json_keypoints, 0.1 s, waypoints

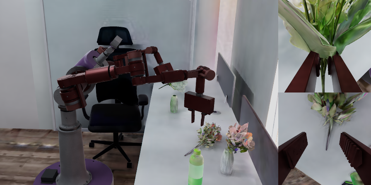R 809 -256 153, 0 0 -100, 79 -62 0, 51. L 673 499 126, 44 -37 -82, -64 -77 0, 7. Base. Camera 604 -1850 902, -7 94 -34, 100 7 0
{"right": {"points": [809.5, -255.7, 273.2, 781.5, -233.8, 153.2, 837.4, -277.5, 153.2]}, "left": {"points": [620.3, 543.2, 224.1, 664.4, 488.3, 126.0, 682.0, 509.3, 126.0]}, "base": [0.0, 0.0, 0.000]}

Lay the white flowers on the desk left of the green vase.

{"right": {"points": [809.5, -255.7, 273.2, 781.7, -234.3, 153.1, 837.6, -277.3, 153.2]}, "left": {"points": [620.3, 543.2, 214.1, 666.7, 491.2, 116.0, 679.6, 506.5, 116.0]}, "base": [0.0, 0.0, 0.002]}
